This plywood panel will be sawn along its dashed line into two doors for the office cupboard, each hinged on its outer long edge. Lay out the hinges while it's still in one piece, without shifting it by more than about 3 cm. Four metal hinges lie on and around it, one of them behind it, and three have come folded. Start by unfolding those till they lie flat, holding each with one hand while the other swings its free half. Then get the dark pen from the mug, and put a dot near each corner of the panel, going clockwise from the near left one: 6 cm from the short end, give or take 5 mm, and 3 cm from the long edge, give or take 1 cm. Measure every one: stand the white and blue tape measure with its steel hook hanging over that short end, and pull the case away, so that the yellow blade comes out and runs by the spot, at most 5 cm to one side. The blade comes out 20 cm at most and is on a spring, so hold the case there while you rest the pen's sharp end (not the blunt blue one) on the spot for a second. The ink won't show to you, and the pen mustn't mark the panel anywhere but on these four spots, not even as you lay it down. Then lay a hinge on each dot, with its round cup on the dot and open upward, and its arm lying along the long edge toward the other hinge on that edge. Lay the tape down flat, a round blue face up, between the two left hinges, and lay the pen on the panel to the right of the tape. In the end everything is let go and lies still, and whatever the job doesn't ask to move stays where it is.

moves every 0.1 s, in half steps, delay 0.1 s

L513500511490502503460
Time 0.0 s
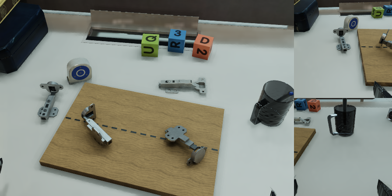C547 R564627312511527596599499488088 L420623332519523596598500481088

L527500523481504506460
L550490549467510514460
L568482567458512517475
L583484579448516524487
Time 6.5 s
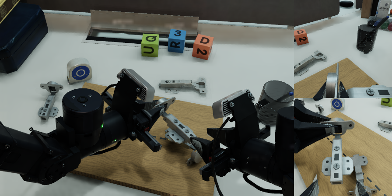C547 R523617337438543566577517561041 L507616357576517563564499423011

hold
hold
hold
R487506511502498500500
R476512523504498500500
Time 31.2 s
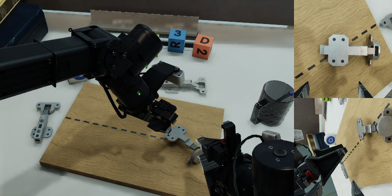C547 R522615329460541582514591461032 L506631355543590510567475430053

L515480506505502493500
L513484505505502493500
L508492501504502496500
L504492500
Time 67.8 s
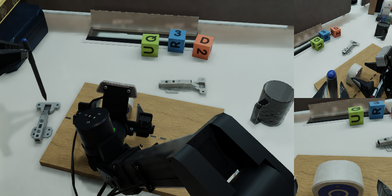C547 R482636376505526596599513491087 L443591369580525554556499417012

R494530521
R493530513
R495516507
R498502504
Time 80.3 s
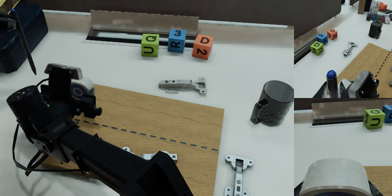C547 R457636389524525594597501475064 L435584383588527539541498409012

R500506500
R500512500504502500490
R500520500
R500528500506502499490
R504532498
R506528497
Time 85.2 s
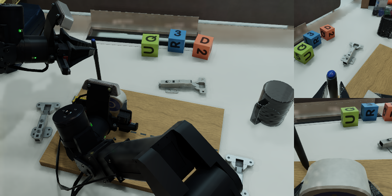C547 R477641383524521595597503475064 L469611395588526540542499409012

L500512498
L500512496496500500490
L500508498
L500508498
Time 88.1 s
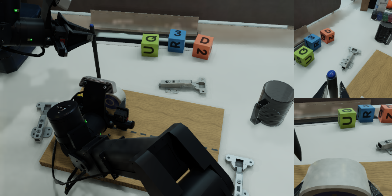C547 R475641386530521593595500469064 L469597398588529539542494409012

R405494511498488504490 L506452515512502499490
R410490506499488506490 L505470509512500499490
R420488503499486506490 L505468508514500496490
R437478499501486506490 L505468508516500496490
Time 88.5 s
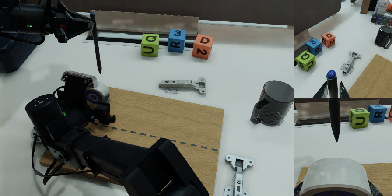C547 R464641389530521593595499469064 L470595399588530538542492410012

R451470497501488506490 L503466508516500498490
R461458492499482508490 L503462506518502498490
R468446487499478510490 L501456506520500498490
R473426479495458513490 L502462504518500498490
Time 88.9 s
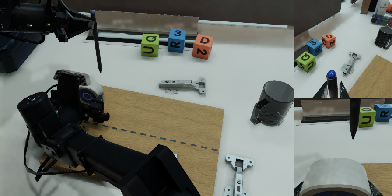C547 R462640389527525593596496473064 L470595399588529538542493409012

R479406474494444517490 L502466504516500498490
R476408468492428523490 L502472504514502498490
R480424466492422523490 L500474504512500499490
R477450460494414521490 L500474502512500499490
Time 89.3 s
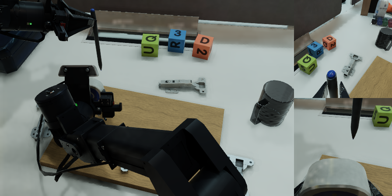C547 R466634382493538592600499508064 L470593399588528539542495409012

R471458453496408521490 L500474502512500497490
R468456451503406524490 L500476502510500497490
R466454447509406527490 L500486502
R470460445513406529490 L505494491502502502490
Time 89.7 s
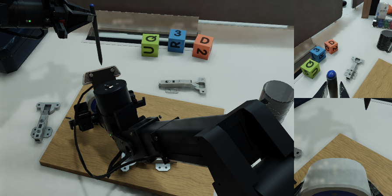C547 R470638375449545573584509553064 L470591400588526540542499409012

R473464441517406528490 L510494481502500504490
R473458439521408530490 L525510453497500510490
R477458438526410531490 L537530434494500517490
R476472444523428528490 L540546429490500521490
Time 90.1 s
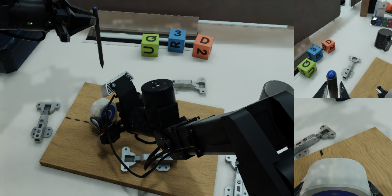C547 R472639368416534542549517585064 L475592392587531539541500409012

R475480453521444524490 L535552438490498521490
R472490463514462517490 L522542463492498515490
R472500467509474511490 L510530483495498509490
R475500471505482508490 L500516496
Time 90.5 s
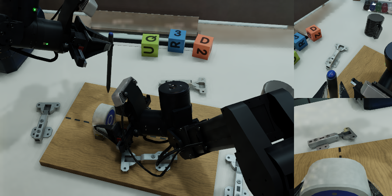C547 R472640366407523529532512594064 L480599383583541537541500409012

R477502470500486504490 L498508500
R477502472500486502490
R477502472500486502490
R477502472498486502490
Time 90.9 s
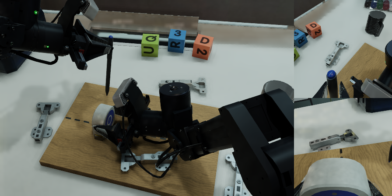C547 R472640366407522528531512594064 L480599383583541537541499409012

R477500472498488502490
R479502472498488502490
R477502470500488502490
R477500470500488502490
R477502470498486500490
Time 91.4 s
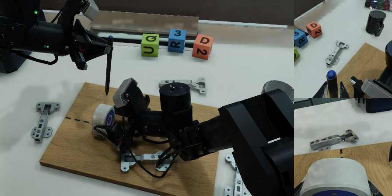C547 R472640366406521528531512594064 L480599383583541538541500409012

R477502470498486500490
R477502470498486500490
R477502470500488500490
R479502470500488500490
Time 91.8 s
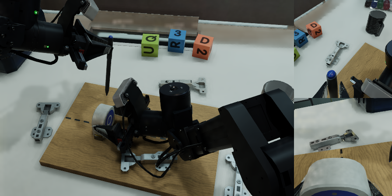C547 R471640366406522528531512594064 L480599383583541538541500409012

R477502470500488502525
R477502470498488500525
R477498472498486502521
R500500500500500500500
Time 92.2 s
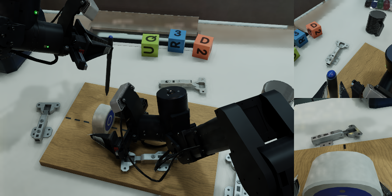C547 R470643364407524527530511595087 L480599383583541538541500409012

R500500500500500500500
hold
R498498496
R498496496
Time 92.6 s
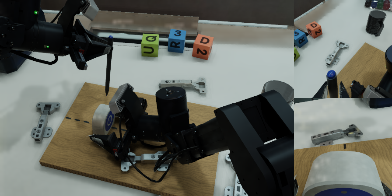C547 R470643365407524527530510595087 L480599383583541538541500409012

R498496496
R498484498
R500472500500498504500
R510460499 L500500498
R520448498504498504500 L500502498
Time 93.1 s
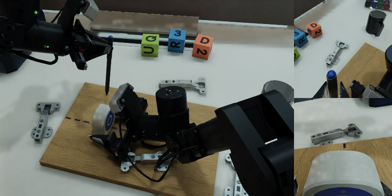C547 R471643365407526527531512594088 L480599383583541538541500409012

R531436491507496505500
R534428484511494507500
R538410484511492505500
R537394490511492505500
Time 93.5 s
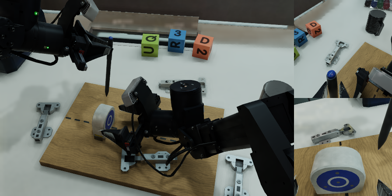C547 R479637364408527530534514593088 L480600383583542537541499409012

R525382511508492499460
R515386530503492494460
R511386547499494488467
R510386553498496486486
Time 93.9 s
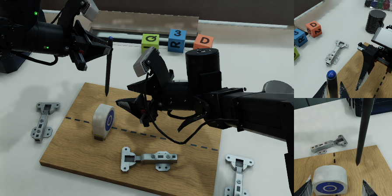C547 R485620370410531530535513593050 L480600383583542538541500409012

R507410542501496488495
R505442526499496492500
R497466506
R492472497504494502500
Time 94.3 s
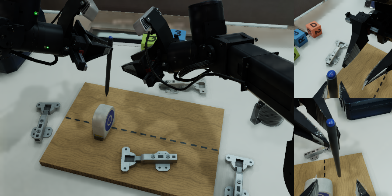C547 R488608379414541530538513592041 L480600383583541538542500409012

R489472495509494505500
R492470499509494505500
R490468499511494507500
R490470497511494507500
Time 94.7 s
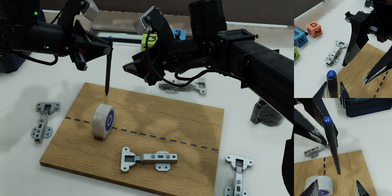C547 R489608379414542529538513592041 L480600383583541538542500409012

R492474497509494507500
R493480495504496504500
R496484496
R498488498
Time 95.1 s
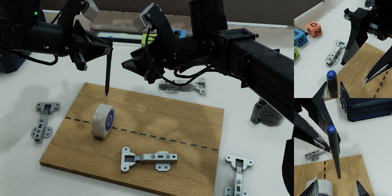C547 R488606379413539529536511593041 L480600383583541538542500409012

R498494498
hold
hold
hold
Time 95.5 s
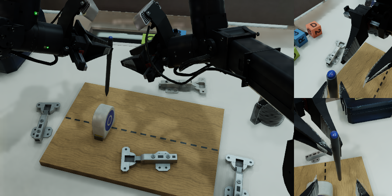C547 R488605379412539529535511593041 L480600383583541538542500409012

hold
R486506504
R473512509
R461518514
